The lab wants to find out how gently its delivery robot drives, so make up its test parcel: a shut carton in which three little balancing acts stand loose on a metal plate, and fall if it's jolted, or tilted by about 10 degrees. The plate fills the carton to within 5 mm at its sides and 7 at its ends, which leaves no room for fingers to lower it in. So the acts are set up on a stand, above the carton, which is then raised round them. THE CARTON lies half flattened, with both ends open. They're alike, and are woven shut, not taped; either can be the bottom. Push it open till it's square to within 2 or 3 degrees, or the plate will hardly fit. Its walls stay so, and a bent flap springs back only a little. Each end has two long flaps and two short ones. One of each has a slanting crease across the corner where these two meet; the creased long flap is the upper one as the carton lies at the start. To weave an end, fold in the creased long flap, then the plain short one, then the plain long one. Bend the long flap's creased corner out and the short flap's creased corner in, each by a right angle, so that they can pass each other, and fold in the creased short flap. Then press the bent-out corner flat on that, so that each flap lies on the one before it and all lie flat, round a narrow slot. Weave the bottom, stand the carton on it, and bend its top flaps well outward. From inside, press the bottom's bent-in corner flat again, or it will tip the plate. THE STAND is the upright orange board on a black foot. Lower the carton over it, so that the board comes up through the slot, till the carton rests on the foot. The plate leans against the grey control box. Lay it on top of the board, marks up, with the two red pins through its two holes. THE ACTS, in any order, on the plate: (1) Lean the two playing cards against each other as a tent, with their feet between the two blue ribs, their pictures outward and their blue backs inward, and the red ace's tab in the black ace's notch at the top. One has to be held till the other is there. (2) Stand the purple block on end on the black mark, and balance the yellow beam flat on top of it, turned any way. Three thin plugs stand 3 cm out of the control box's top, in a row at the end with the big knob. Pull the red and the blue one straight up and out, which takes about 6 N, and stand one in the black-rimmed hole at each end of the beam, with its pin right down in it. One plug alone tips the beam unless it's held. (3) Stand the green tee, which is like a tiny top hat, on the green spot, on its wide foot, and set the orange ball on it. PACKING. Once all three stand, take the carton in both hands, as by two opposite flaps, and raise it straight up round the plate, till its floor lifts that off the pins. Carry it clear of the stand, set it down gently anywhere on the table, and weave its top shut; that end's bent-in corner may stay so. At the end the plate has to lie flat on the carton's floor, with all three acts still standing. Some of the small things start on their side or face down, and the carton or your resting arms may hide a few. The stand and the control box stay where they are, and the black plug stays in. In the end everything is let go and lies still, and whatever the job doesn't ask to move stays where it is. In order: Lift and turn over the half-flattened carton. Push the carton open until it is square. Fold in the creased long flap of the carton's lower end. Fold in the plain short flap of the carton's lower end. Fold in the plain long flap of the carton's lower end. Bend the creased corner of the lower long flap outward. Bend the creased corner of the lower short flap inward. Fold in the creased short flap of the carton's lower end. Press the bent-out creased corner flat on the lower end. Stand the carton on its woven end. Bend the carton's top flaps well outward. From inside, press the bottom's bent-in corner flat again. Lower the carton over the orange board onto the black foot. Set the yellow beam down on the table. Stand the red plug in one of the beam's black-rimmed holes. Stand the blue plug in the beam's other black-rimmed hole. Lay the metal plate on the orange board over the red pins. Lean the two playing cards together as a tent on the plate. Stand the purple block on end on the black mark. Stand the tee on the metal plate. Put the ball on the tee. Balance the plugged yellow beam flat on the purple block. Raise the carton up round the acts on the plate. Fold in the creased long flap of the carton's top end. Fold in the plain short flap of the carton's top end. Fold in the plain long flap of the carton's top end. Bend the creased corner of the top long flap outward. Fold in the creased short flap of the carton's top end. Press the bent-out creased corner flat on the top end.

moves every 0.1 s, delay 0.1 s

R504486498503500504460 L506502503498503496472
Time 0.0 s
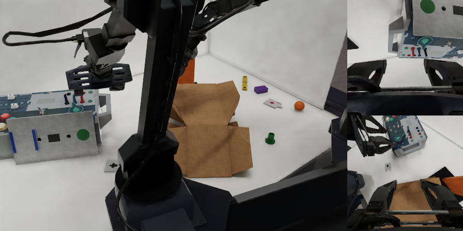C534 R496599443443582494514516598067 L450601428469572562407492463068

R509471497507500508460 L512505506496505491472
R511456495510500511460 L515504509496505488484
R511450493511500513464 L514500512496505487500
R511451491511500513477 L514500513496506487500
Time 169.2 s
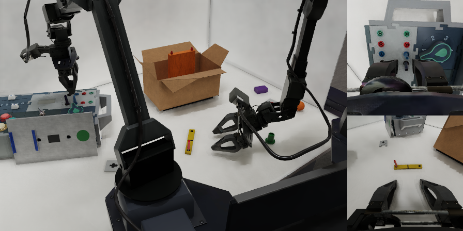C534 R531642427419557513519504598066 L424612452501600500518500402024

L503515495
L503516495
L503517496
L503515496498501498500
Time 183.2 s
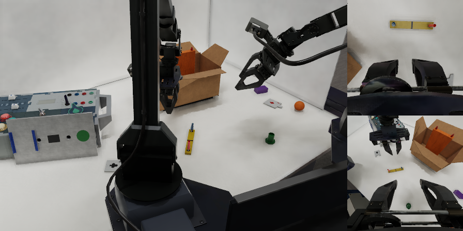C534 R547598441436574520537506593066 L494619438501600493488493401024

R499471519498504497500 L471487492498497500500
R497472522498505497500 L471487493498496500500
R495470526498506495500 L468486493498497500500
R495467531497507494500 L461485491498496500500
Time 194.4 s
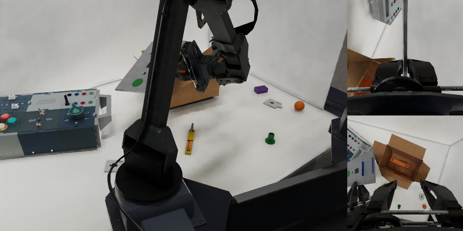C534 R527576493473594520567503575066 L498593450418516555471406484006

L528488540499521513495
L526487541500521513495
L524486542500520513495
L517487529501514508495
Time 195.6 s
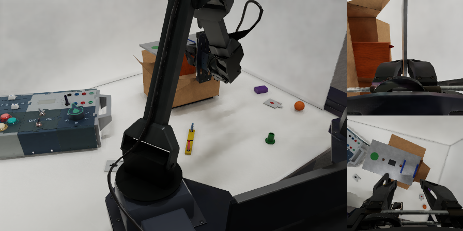C534 R527576493473594520567503575066 L511593478450503587500400504006

L509490509504504501495
L508493505504503500495
L508494504504502500495
L507495503505502500495
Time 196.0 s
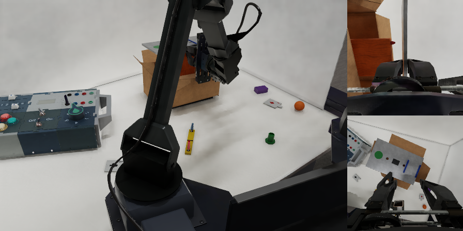C534 R527576493473594520567503575066 L511595480453503588503400505006

L507494504505502499495
L507494503505502499495
L507491503505502499495
L506489503505502499495
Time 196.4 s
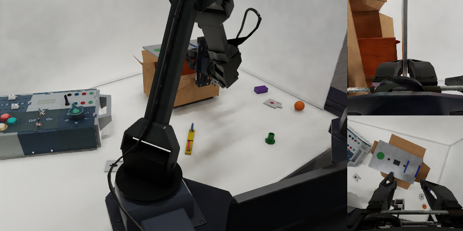C534 R527576493473594520567503575066 L512598480454503588503400505006

L506486503505502498495
L506486503505501498495
L506486502505501498495
L507486503505501499495
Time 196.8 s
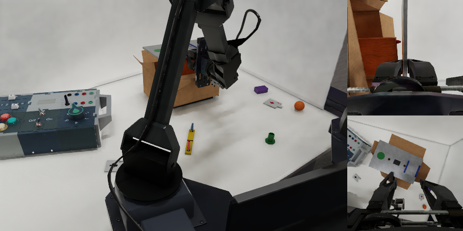C534 R527576493473594520567503575066 L512598481454503589503400505006

L505488502504501499495
L505490501503501499495
L503493500
L503495500
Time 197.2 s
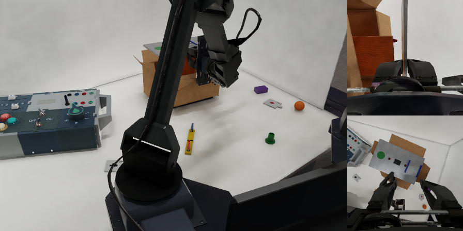C534 R527576493473594520567503575066 L512597481454501589503400502006

L503495500
L502495500
L502495500
L501497500
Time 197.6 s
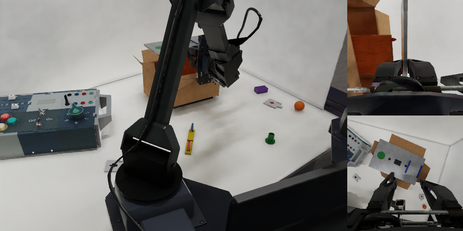C534 R527576493473594520567503575066 L513596481454500589502400501006

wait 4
L499503501
L500506502501500501495
L499507502
L499512503501500502495
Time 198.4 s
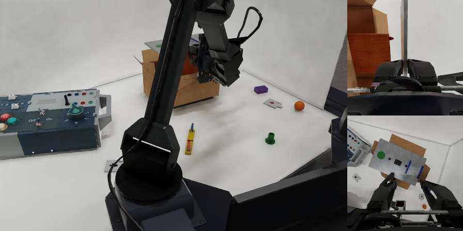C534 R527576493473594520567503575066 L513594482455498589502400499006

L498517504501500502495
L498518504
L497516502
L496513501
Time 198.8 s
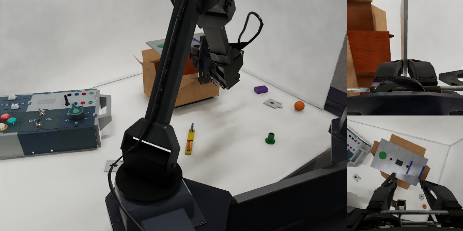C534 R527576493473594520567503575066 L514596482456495589503400496006

L496512501
L496512501
L496512501
L496508500
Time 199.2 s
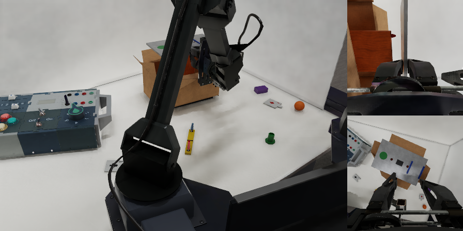C534 R527576493473594520567503575066 L514597483456495589503400496006

L497505500
L499503500
L500502500
hold
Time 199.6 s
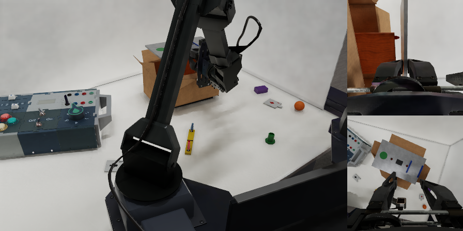C534 R527576493473594520567503575066 L513599483455496589504400497006

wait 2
L499502500
L499505500
L499508500
L499508500
L500507500
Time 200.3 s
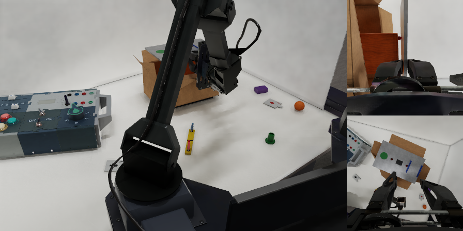C534 R527576493473594520567503575066 L513601483455497589504400498006

L500507501
L500505500
L500503500
hold
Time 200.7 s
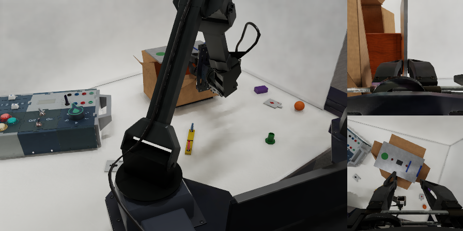C534 R527576493473594520567503575066 L513602483455496589503400497006

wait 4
R506503499498507502500 L500501500500500500514
R512505498496515504500 L500501500500500500514
R516506498495520506500 L500502500499500500511
R518504498495521507500 L499503499
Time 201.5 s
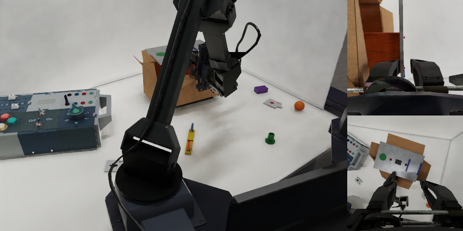C534 R529579492473594520574507566066 L513602483455495589504400496018

R519505498495520506500 L499503499
R519506498494520506500 L499503499
R518506497494520506500 L504503490
R518508497494521506500 L509502482
